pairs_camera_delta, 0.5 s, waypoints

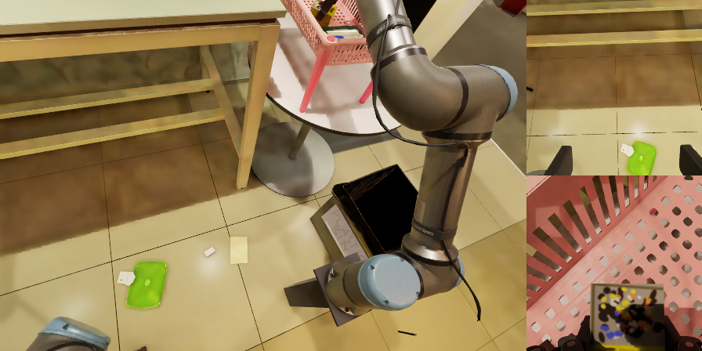R 196 -538 801, -39 32 86, 44 -76 48, 57. L -569 25 278, -30 0 95, 93 -22 29, 88. Camera 1394, 15 -47 -87

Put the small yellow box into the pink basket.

R: position x=+1 y=-1 z=-2 grip=+16 | L: grip=+1
